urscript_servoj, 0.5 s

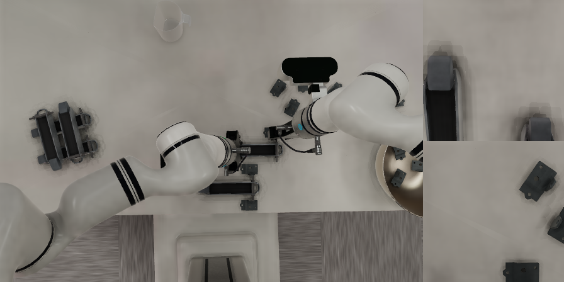R joints 59 94 -145 -59 -96 -67 -142, 324 -144 47, -11 11 -99, 4 -99 -11, 30. L joints -61 -115 141 58 113 55 31, 291 -47 22, 1 -31 -95, 100 0 0, 30. Camera 295 20 720, 3 0 -100, -2 -100 0
servoj([1.0319, 1.6334, -2.5384, -1.0235, -1.6751, -1.1628, -2.4749]) # right
rq_move(134) # right
servoj([-1.0615, -2.0076, 2.4682, 1.0160, 1.9738, 0.9590, 0.5368]) # left
rq_move(132) # left

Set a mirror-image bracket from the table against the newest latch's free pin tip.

servoj([1.0780, 1.5399, -2.5579, -0.9959, -1.7136, -1.1097, -3.3582]) # right
rq_move(130) # right
rq_move(255) # left
